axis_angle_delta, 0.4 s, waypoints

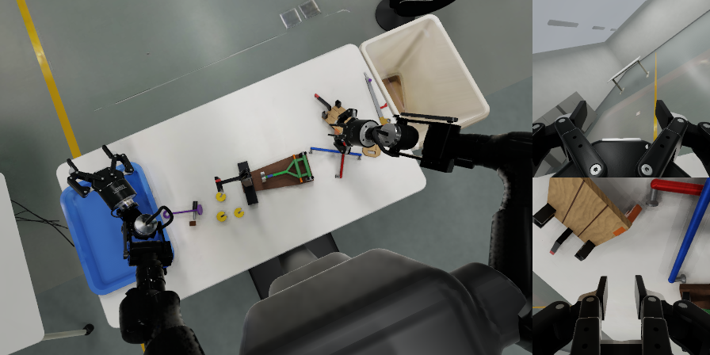R 405 -241 85, 43 24 -87, -85 43 -31, 29. L 539 455 228, 94 30 13, 32 -72 -62, 88. Camera 235 51 926, 11 -4 -99, -33 -94 0

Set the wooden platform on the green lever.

right position: 2.1 -3.0 0.0; rotation: 0.44 0.09 -0.89 25.8; gripper: 3.0
left position: 0.0 0.0 0.0
